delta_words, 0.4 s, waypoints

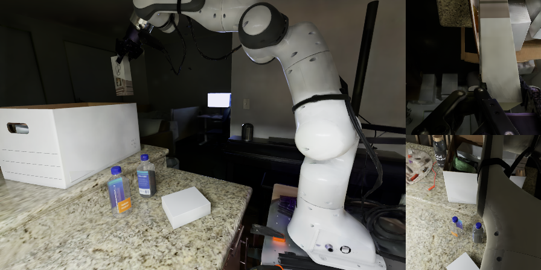R -369 -159 820, -63 73 25, -40 -3 -92, 38. Camera 407, 0 24 97, 100 2 0

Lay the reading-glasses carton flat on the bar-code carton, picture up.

R right 62 down 4 near 114 tipaway 21 cw 11 tipright 17 close 37
